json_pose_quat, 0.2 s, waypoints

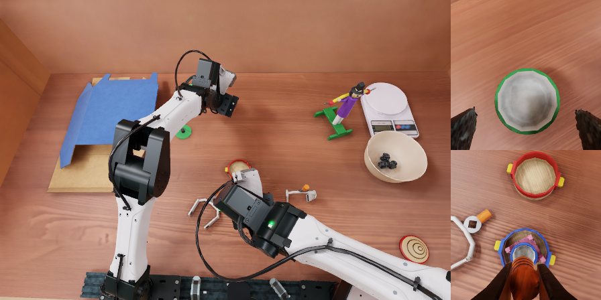R 216 -17 110, 48 14 -86, 26 -97 -1, 21. L 574 56 70, 54 -30 -79, -49 -87 0, 78. Camera 49 6 752, 44 5 -90, 3 -100 -4
{"right": {"position": [0.216, -0.017, 0.110], "rotation": [0.038, -0.958, -0.124, -0.257], "gripper": 0.021}, "left": {"position": [0.574, 0.056, 0.070], "rotation": [0.084, 0.915, -0.239, 0.316], "gripper": 0.078}}

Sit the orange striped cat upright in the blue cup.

{"right": {"position": [0.207, -0.021, 0.105], "rotation": [0.033, -0.958, -0.133, -0.251], "gripper": 0.011}, "left": {"gripper": 0.079}}
